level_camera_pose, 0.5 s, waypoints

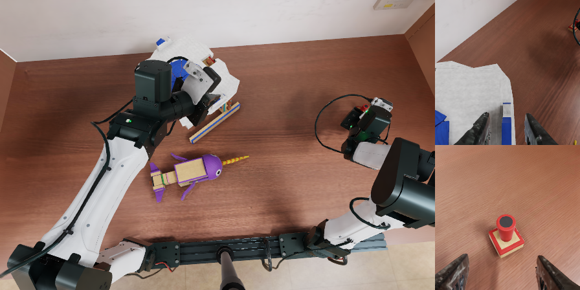R 496 725 359, 50 50 71, 82 0 -57, 50. L -13 512 312, 67 49 56, 63 2 -77, 24. Camera 786, 0 95 32, 100 0 0
R624681340550550571582500443050 L497628328567549556563502423024

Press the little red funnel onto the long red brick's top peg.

R632681350550546574583500444051
